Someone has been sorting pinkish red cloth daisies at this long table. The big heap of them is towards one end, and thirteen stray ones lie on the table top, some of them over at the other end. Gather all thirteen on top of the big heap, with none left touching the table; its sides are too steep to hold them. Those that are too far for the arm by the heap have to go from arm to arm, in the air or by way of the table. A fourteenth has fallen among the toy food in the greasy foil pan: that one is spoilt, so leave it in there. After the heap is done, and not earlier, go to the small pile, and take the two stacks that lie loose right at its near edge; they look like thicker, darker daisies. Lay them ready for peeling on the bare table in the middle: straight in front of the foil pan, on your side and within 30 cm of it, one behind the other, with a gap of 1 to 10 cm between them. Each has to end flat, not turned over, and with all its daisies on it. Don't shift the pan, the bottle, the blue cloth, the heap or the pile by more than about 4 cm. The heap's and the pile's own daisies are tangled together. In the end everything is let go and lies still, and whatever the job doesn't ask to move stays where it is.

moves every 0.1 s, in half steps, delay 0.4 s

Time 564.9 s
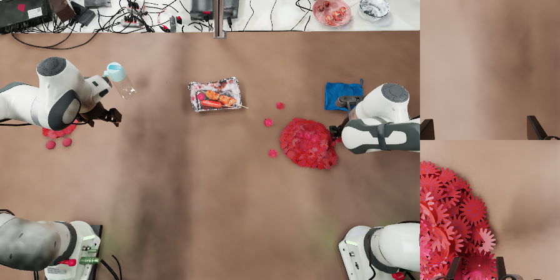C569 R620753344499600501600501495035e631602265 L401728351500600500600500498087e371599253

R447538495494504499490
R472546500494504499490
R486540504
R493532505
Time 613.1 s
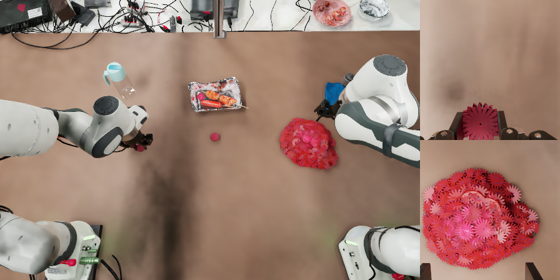C569 R601723342500600500578500438088e629600240 L429759339502600500599498511034e385605278

L684512500501496506490
L684512502501496506490
L670516506503496506490
L656520508503494508490
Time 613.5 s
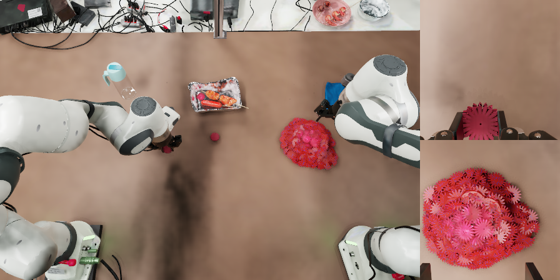C569 R601723342500600500578500438088e629600240 L457758337503600499599497512034e394609283

L627536511503494508490
L601550515505494507490
L565558520505496507490
L539562521505496507490
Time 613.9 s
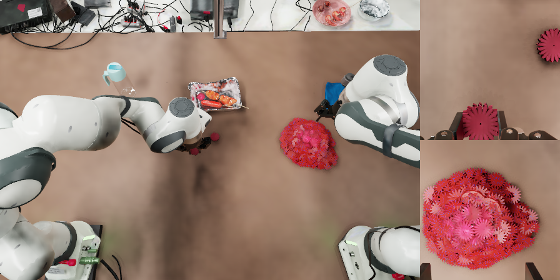C569 R601723342500600500578500438088e629600240 L484758334503600498599497511034e405616288

L519554522507496507490
L509544521507494507490
L505530520509496507490
L502522518511496507490
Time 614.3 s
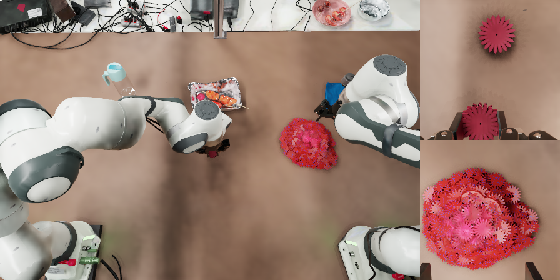C569 R601723342500600500578500438088e629600240 L500764333503600496599497511034e414625292

L502514518511496507490
L500510516511496505490
L500508516509496505490
L498508516509496505490
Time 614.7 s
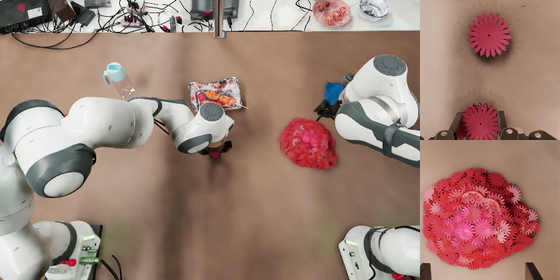C569 R601723342500600500578500438088e629600240 L500768333502600495599498512034e416629294

L498508516509496505490
L498508514509496505490
L500508512509496505490
L501506506506498503490
L503504504
